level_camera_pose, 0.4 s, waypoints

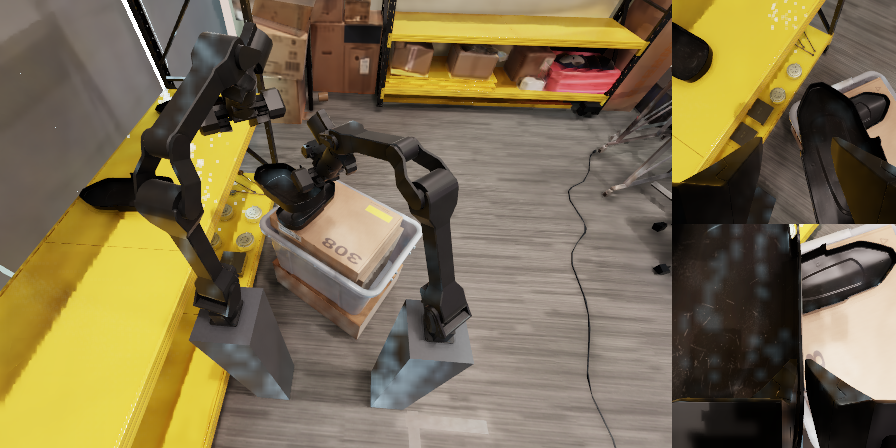R -44 630 636, -31 90 30, 82 9 57, 3. L -220 426 620, -29 83 48, 88 3 47, 43. Camera 799, 1 79 61, 100 -1 0
R489657409469590530582509557003 L445607405471583548588503547043

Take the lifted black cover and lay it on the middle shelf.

R489657409469590530582509557000 L453633405495599516581495558044
